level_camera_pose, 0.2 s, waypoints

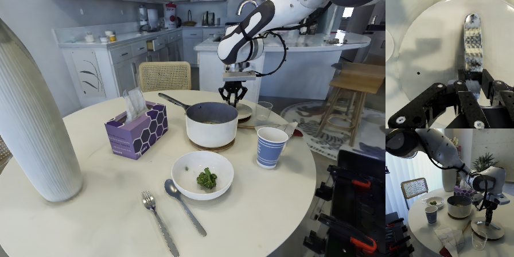R 186 380 882, 3 100 -2, -100 3 4, 22. Camera 435, -1 50 87, 100 2 0
R546595470503600498400503504022

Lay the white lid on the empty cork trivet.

R544595473500600499400500500000
